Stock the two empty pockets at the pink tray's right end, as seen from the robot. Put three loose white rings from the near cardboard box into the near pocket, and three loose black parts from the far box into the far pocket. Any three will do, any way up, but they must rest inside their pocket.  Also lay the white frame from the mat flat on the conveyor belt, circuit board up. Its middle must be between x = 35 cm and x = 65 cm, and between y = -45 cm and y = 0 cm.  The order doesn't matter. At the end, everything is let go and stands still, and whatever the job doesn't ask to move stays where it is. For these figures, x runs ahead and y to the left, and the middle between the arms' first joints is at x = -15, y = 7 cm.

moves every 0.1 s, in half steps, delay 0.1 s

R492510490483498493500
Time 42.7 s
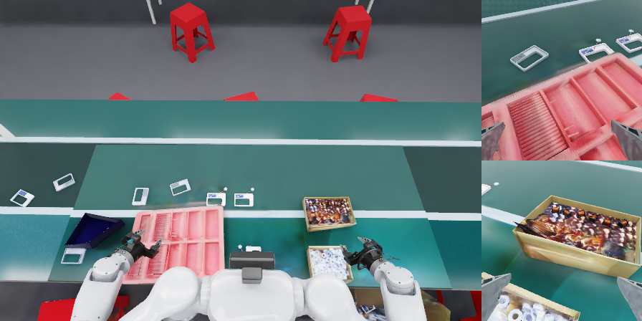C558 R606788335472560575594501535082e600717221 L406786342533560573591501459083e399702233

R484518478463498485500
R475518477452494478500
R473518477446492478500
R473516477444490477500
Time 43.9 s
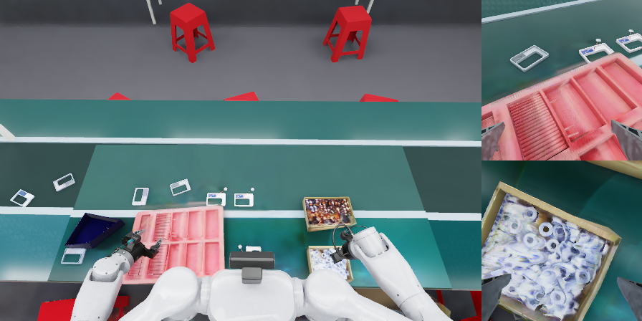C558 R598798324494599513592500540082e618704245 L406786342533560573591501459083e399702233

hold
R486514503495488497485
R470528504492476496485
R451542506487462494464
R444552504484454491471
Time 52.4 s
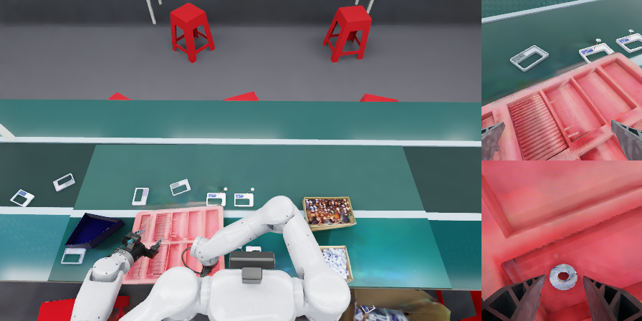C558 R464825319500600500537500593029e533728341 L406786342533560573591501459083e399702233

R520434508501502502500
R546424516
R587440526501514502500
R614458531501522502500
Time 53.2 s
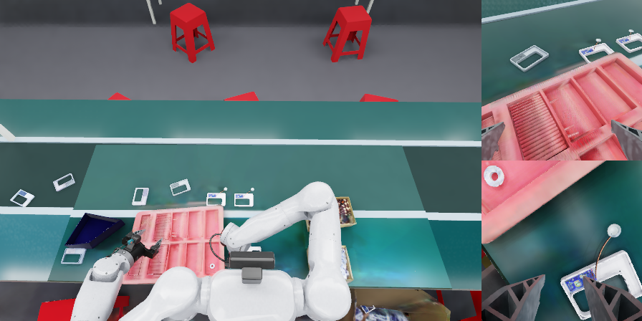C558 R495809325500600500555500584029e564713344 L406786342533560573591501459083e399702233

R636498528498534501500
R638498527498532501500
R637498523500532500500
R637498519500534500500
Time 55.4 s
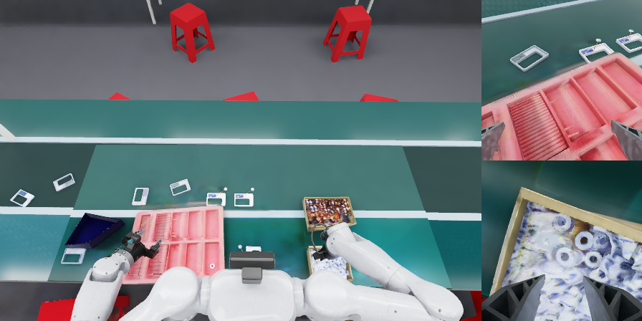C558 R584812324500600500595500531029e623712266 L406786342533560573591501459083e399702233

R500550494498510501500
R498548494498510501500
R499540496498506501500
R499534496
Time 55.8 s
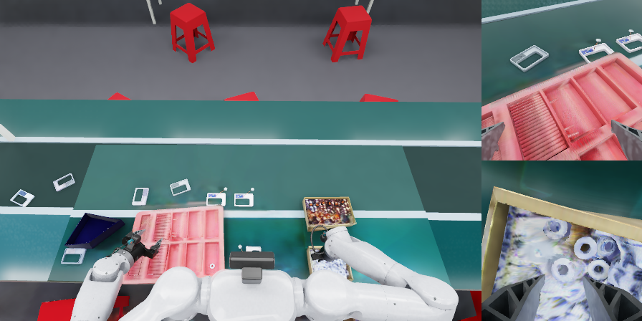C558 R585820324500600501597500523029e624712270 L406786342533560573591501459083e399702233

R499526498
R499520496
R497510499
R497506499
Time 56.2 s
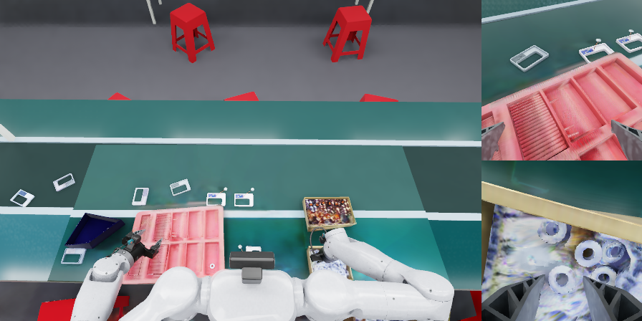C558 R585825324500600500597500523029e624713274 L406786342533560573591501459083e399702233

R498502501500500500481
R499502498500500500481
R499502498500500500489
R499502498500500500490
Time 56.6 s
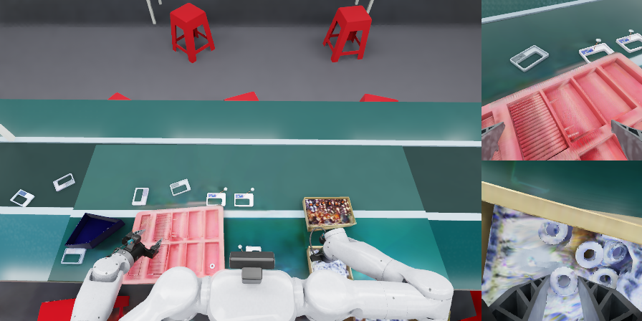C558 R585825324500600500597500523020e624713274 L406786342533560573591501459083e399702233

R499500498500500500490
R498500501500500500490
R500484500
R500470500
R499438504
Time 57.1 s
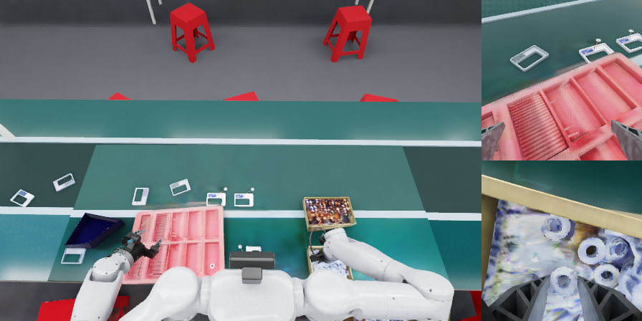C558 R584824323500600499597500524020e624713273 L406786342533560573591501459083e399702233

R500414506
R480424515
R461448522
R469474515
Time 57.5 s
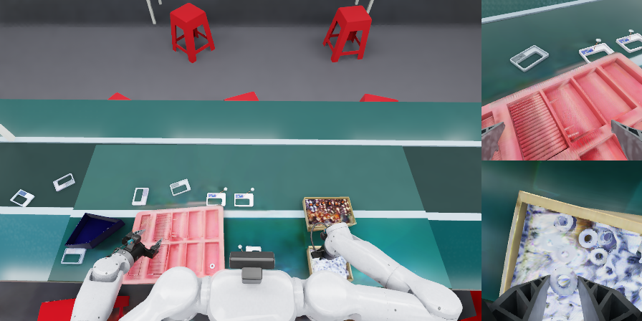C558 R582810324500600499597500522020e624712267 L406786342533560573591501459083e399702233

R487490511
R499498504
R499498504
R501498504
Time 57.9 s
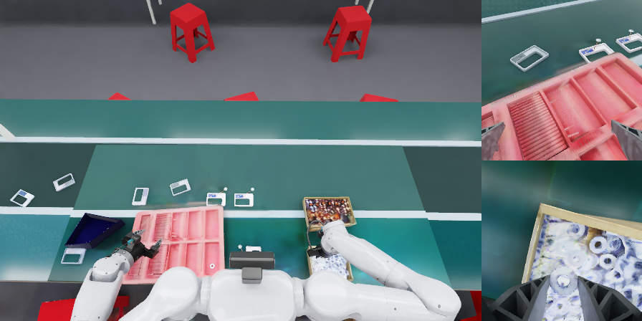C558 R579808325500600500597500523020e624712269 L406786342533560573591501459083e399702233

R501498504
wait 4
R475500508
R453500516
R415500524500490500490
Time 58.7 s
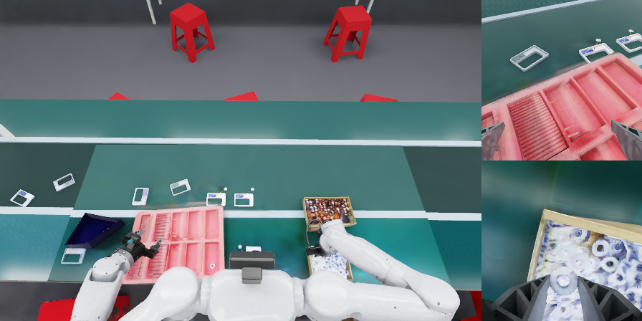C558 R576808327500600500598500522020e623712273 L406786342533560573591501459083e399702233

R389500529500482500490
R366498528500476500490
R358498525500474500490
R354500518503474501490
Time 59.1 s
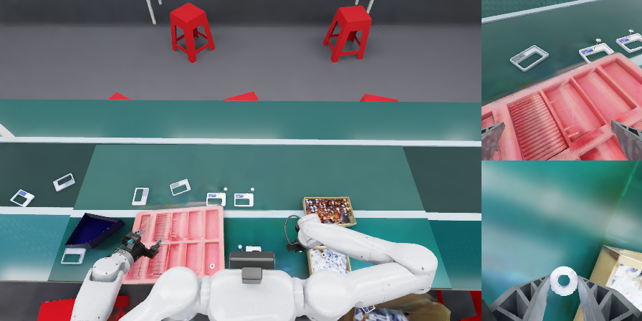C558 R555808332500600499595500531020e619715297 L406786342533560573591501459083e399702233

R352502512503474501490
R352502499498472501490
R351500496500474500490e370508628
R351500489500474500490e358502611
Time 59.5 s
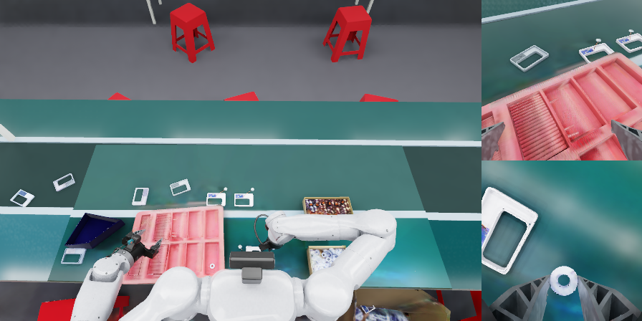C558 R526808334500600500589500545020e601719324 L406786342533560573591501459083e399702233

R354500488502474499490
R354502486502476499490
R352502480500476500490e342500551
R351508479500476500490e341496535
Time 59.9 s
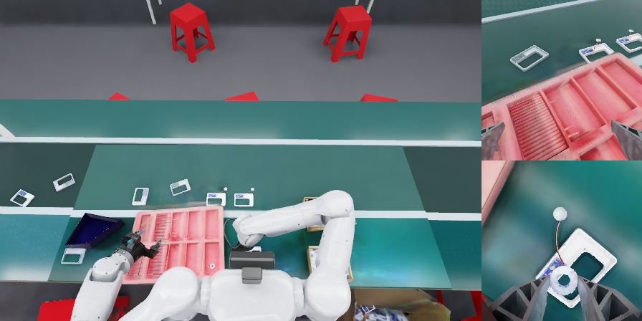C558 R498808332500600500581500558020e573721341 L406786342533560573591501459083e399702233

R355512484502474499490
R369530481500478500490
R379542480498484501490
R423558484500492500490
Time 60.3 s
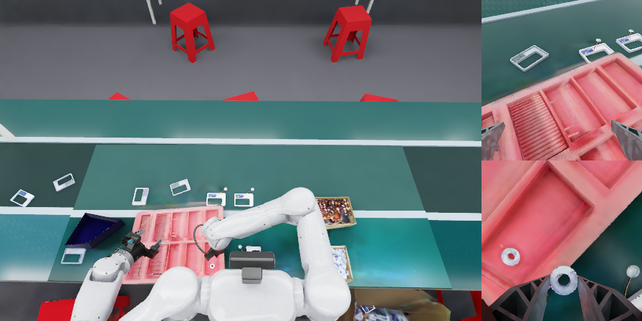C558 R471812330500600500572500570020e546723344 L406786342533560573591501459083e399702233

R456568488
R486560490
R497544491
R503524495497500499514
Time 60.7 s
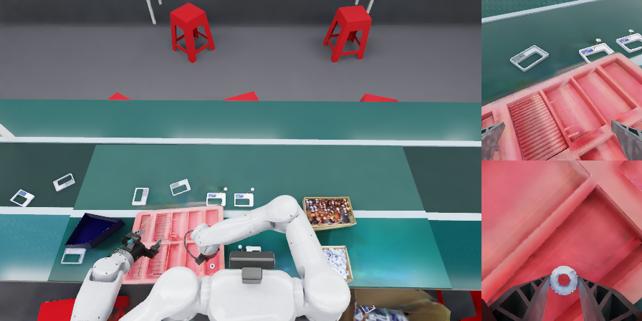C558 R463823329499600501570500571020e536730341 L406786342533560573591501459083e399702233

R503510497497500499510
R501502497500500500506
hold
hold
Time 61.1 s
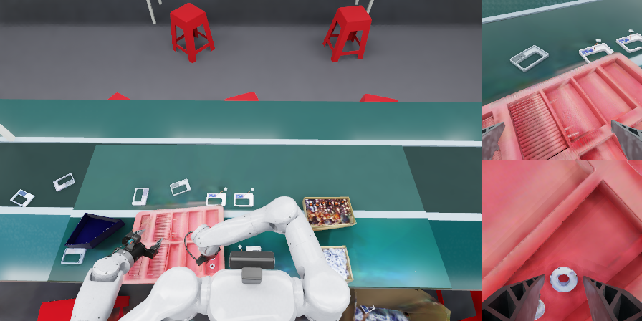C558 R463825328500600500570500571029e536731340 L406786342533560573591501459083e399702233

hold
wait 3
R500478500
R500456500
R522432509506498506500
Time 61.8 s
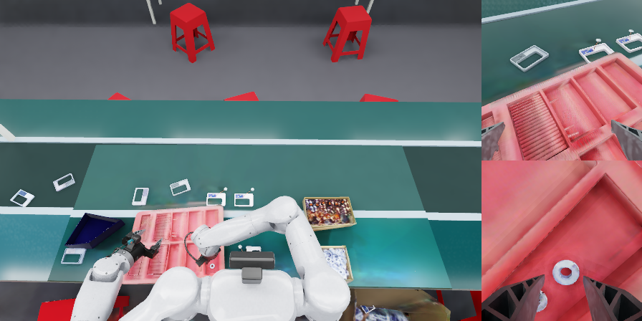C558 R463823327500600500570500571029e537730341 L406786342533560573591501459083e399702233

R552422516510498511500
R595440525516492516500
R622460530519488519500
R644482525513486514500
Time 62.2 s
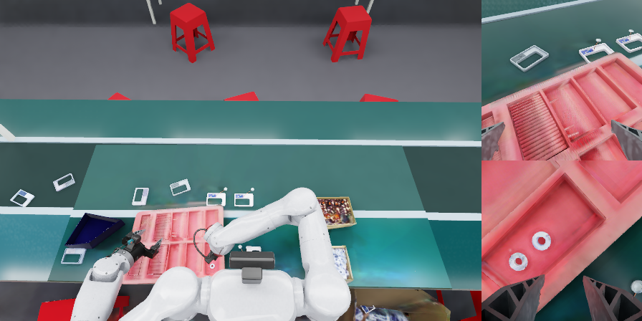C558 R478809330488599510565500576029e558721343 L406786342533560573591501459083e399702233

R646492527508484510500
R646498525503484503500
R646500527500486500500e644454432
R646498525499486498500
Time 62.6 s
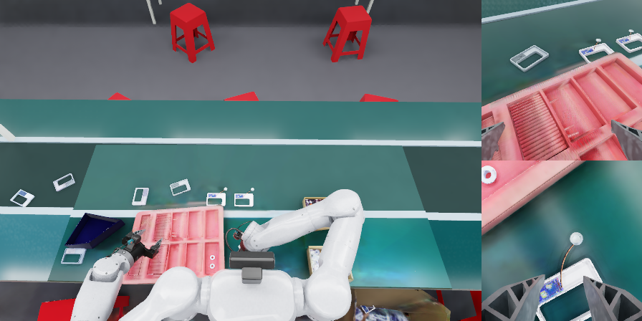C558 R502809334481598511554500584029e585715337 L406786342533560573591501459083e399702233

R648496526501486497500
R646496518499488498500
R646498514499488498500
R644498508500488500500e578458374
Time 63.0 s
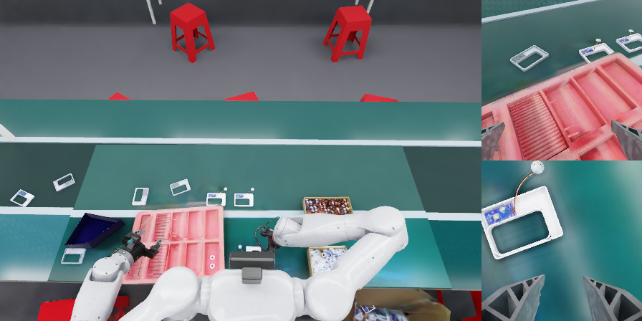C558 R529809337481598508540500592029e609708317 L406786342533560573591501459083e399702233

R644496502500490500500e563466369
R641492499502488499500
R637492494503488501500
R631494483503490501500
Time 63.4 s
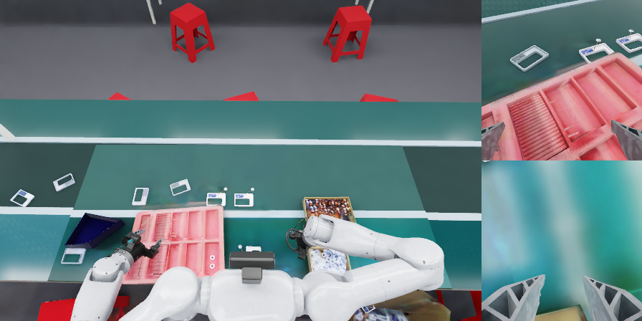C558 R558809334481598504526501596029e621706290 L406786342533560573591501459083e399702233

R629494475503488501500e488644297
R643500456499488492500e472600330
R660508435493492479500e468546369
R620508443493498479500
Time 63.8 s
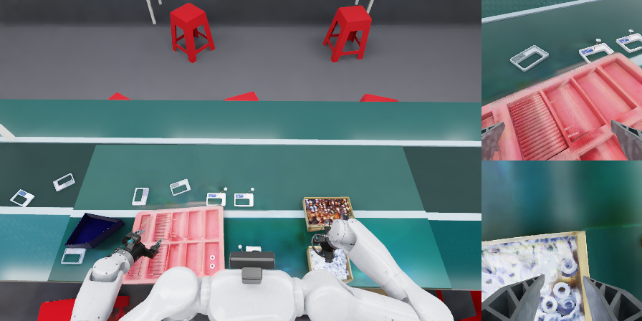C558 R583808329486599503513499599029e621723260 L406786342533560573591501459083e399702233

R586504460496498482500
R562504471497500486500
R548506480498502488500e499480484
R526504489500502494500e503480495
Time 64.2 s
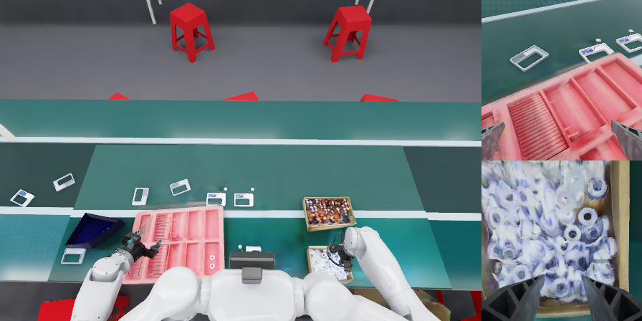C558 R599809322498600501511500599029e618724249 L406786342533560573591501459083e399702233

R510502492
hold
hold
hold
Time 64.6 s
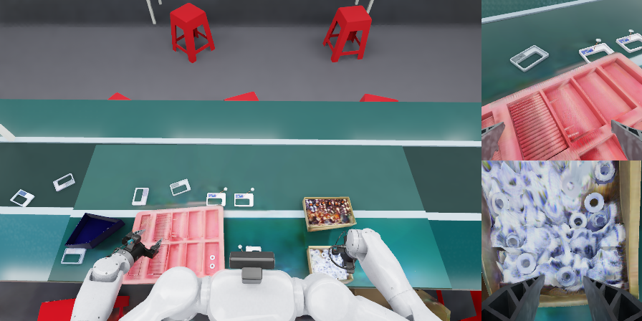C558 R602809321500600500511500599029e617722247 L406786342533560573591501459083e399702233

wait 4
R512516498511494494500
R523532494523488488500
R520542483523488488500
R513542481520490489500
R506538487509496495500
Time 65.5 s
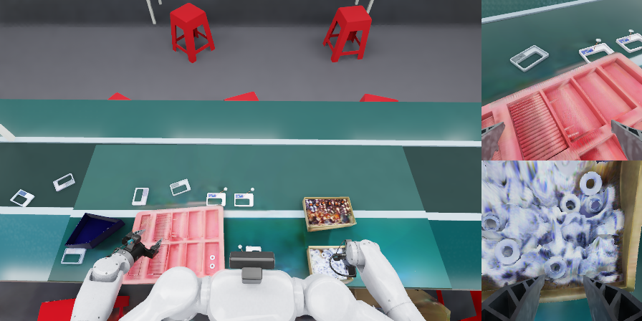C558 R606815322508598517502483598029e615722241 L406786342533560573591501459083e399702233

R501534491
R504522501
R504518499
R503514497
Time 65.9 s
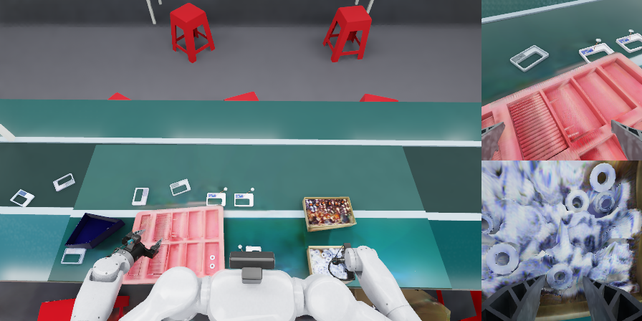C558 R607820321509598520501480598028e614722240 L406786342533560573591501459083e399702233

R503510495
R502508493498500501481
R502508493500500500481
R503502495500500500488e503496503
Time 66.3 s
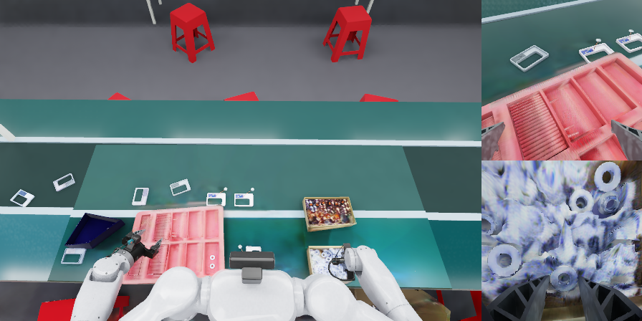C558 R607821321508598519501480598021e614722241 L406786342533560573591501459083e399702233

R501500496499500498490
R503500495499500498490
R501502496498500501490
R500490494
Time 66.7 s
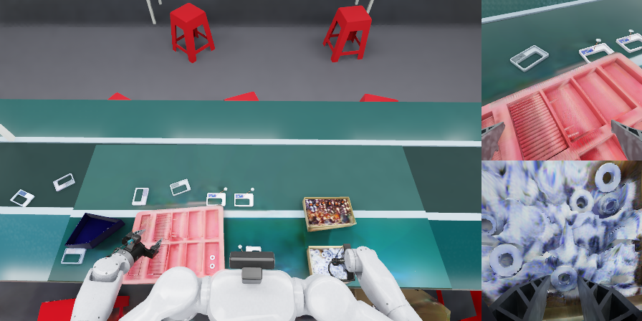C558 R607820321509598520500480598020e614722240 L406786342533560573591501459083e399702233

R499478492
R494454489
R491434486
R473444494
